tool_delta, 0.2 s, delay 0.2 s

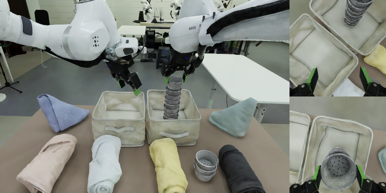R 137 314 726, -8 94 33, 98 0 22, 74. L -51 321 642, 30 91 28, 69 0 -73, 86. Camera 562, 1 48 88, 100 -2 0

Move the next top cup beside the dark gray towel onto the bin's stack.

R496501513500500500459 L500500500500500500501
